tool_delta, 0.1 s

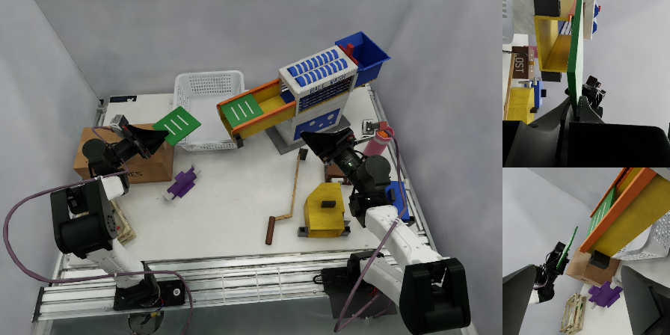R 152 649 477, -56 -17 81, 33 85 40, 83. L -264 698 528, 73 -7 68, -10 -100 1, 5. Camera 932, -1 86 51, 100 1 0

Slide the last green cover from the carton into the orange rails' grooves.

R500500500500500500501 L478495524502473506495
